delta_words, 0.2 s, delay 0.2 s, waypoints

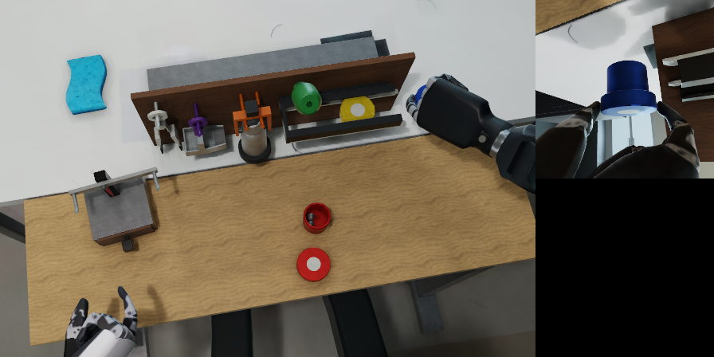R 274 877 416, 11 69 71, -98 -5 20, 56, tips 6 86 175, 8 159 188, -6 95 121, -25 98 124, -43 98 120. L -241 860 97, -32 34 88, 94 3 33, 44, tips 4 109 164, 5 176 168, 14 112 108, 34 115 106, 51 120 104. Camera 1021, 0 95 31, 100 0 0

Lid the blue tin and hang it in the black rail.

R left 13 down 10 away 4 ccw 1 close 45t500500500i500500500 L right 0 tipaway 0 open 3t500500500i500499500m500500500
